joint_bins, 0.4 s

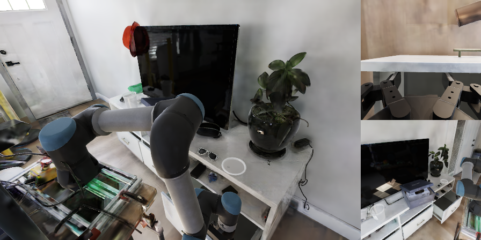R joints -263 -12 91 -166 -98 116, 165 -553 -236, -15 5 -99, 32 95 0, 68. Camera -222 -631 678, 73 44 -52, 47 -88 -8

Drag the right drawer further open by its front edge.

133 116 133 134 132 134 205
